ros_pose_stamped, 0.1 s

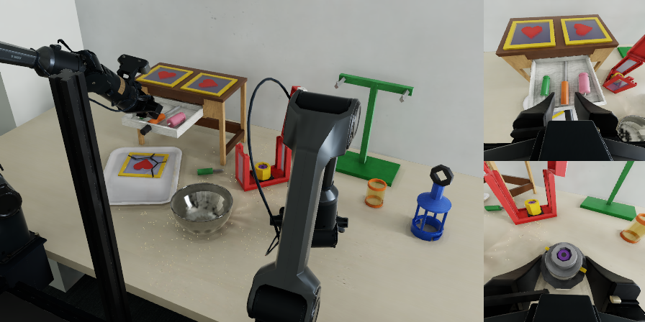R 360 -213 21, 76 34 -55, 41 -91 -1, 72. L 371 204 189, 70 -6 -71, -10 -100 -1, 35. Camera -442 -448 706, 75 37 -54, 44 -90 0
right_pose: {position: {x: 0.3601, y: -0.2132, z: 0.0206}, orientation: {x: -0.861, y: -0.180, z: -0.464, w: 0.102}}
right_gripper: {position: 0.0720}
left_pose: {position: {x: 0.3708, y: 0.2041, z: 0.1889}, orientation: {x: 0.923, y: -0.047, z: 0.381, w: 0.013}}
left_gripper: {position: 0.0345}

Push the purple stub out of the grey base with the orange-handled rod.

right_pose: {position: {x: 0.3601, y: -0.2129, z: 0.0285}, orientation: {x: -0.861, y: -0.180, z: -0.465, w: 0.102}}
right_gripper: {position: 0.0314}
left_pose: {position: {x: 0.3749, y: 0.2040, z: 0.1858}, orientation: {x: 0.923, y: -0.046, z: 0.381, w: 0.012}}
left_gripper: {position: 0.0359}
